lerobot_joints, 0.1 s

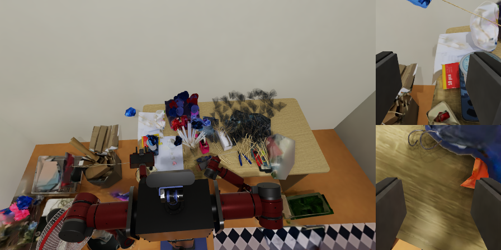R joints 123 -91 34 91 18 -93 -143, 372 -187 58, 28 17 -94, 39 -92 -5, 47. L joints -70 -110 143 -104 89 61 -49, 463 234 195, 94 17 -30, 12 -97 -19, 48. Camera -184 -43 1391, 57 -4 -82, -7 -100 -1
{"right_j1.pos": 122.8, "right_j2.pos": -91.4, "right_j3.pos": 33.8, "right_j4.pos": 91.4, "right_j5.pos": 17.9, "right_j6.pos": -92.9, "right_j7.pos": -143.2, "right_grip.pos": 60, "left_j1.pos": -70.3, "left_j2.pos": -110.3, "left_j3.pos": 142.8, "left_j4.pos": -103.5, "left_j5.pos": 88.6, "left_j6.pos": 61.2, "left_j7.pos": -49.3, "left_grip.pos": 62}

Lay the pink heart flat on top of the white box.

{"right_j1.pos": 128.0, "right_j2.pos": -97.4, "right_j3.pos": 26.3, "right_j4.pos": 80.9, "right_j5.pos": 22.1, "right_j6.pos": -86.4, "right_j7.pos": -140.7, "right_grip.pos": 60, "left_j1.pos": -70.3, "left_j2.pos": -110.3, "left_j3.pos": 142.8, "left_j4.pos": -103.5, "left_j5.pos": 88.6, "left_j6.pos": 61.2, "left_j7.pos": -49.3, "left_grip.pos": 61}
